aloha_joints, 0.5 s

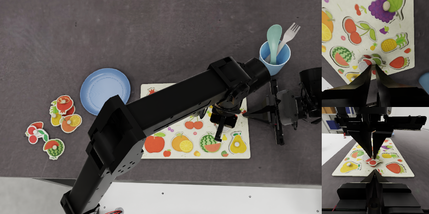R joints 7 112 42 -7 -68 -77, 266 -110 13, -3 93 -37, 100 3 0, 0. L joints -55 128 104 -64 0 -126, 258 -55 32, 1 -3 -100, 95 -30 2, 11. Camera -3 1 842, 33 14 -93, 4 -99 -13
[-0.958, 2.233, 1.809, -1.113, 0.001, -2.205, 0.12, 0.128, 1.949, 0.726, -0.115, -1.183, -1.339, 0.00]

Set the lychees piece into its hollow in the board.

[-0.953, 2.238, 1.806, -1.118, -0.008, -2.204, 0.00, 0.128, 1.952, 0.725, -0.123, -1.140, -1.339, 0.00]
